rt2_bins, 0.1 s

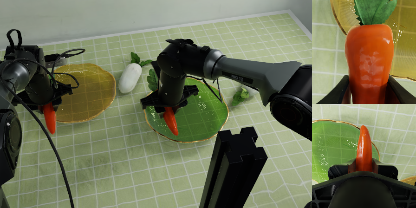R 341 -48 105, 17 2 -99, -13 99 0, 32. L 418 257 105, 25 3 -97, 9 -100 -1, 28. Camera -178 91 757, 64 -14 -76, -21 -98 0

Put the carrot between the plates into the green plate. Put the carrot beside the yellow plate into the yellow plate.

0 136 122 124 128 128 124 192 140 125 128 127 128 126 202
